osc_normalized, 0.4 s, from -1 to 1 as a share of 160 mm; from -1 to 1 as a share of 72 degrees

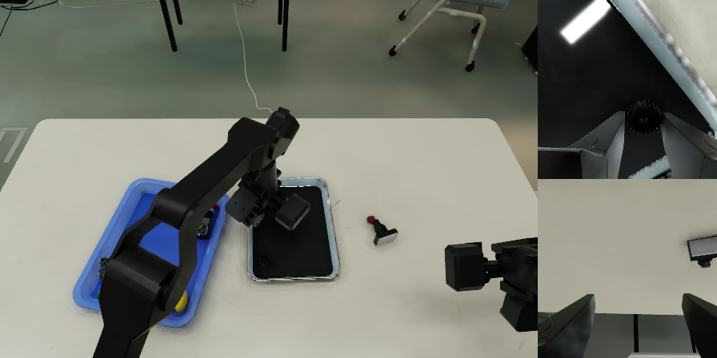R 301 -337 129, 62 5 -78, -8 100 0, 55. L 454 11 18, 12 -6 -99, 64 77 4, 23. Camera 69 7 649, 58 0 -81, 0 -100 0

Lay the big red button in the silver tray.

[0.000, 0.000, 0.000, 0.000, 0.000, 0.000, -0.31, -0.017, 0.007, 0.106, -0.002, -0.004, -0.005, 0.46]
